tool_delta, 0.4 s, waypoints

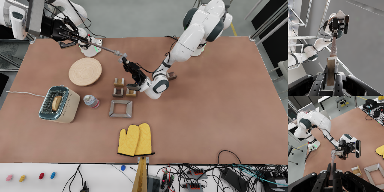R -269 385 409, 78 62 9, -17 35 -92, 8. L -122 526 417, -58 -74 34, 63 -67 -38, 17. Camera 931, -1 94 35, 100 1 0

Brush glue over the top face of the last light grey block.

R501519495498499500492 L500500500500500500483
